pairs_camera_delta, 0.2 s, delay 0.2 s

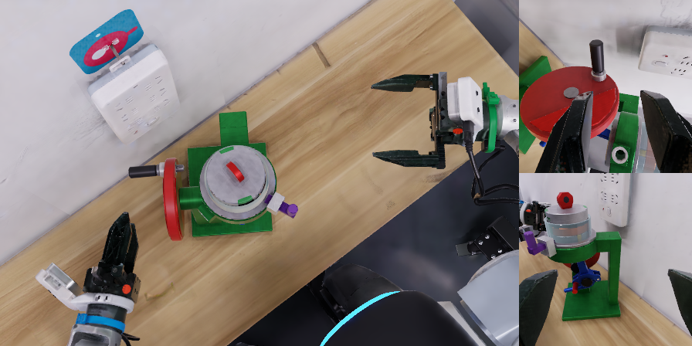R 153 -64 836, -100 0 5, 1 -98 22, 79. L -173 72 878, 13 -90 41, -2 -42 -91, 33. Camera 1050, 0 -21 -98

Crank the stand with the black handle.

done
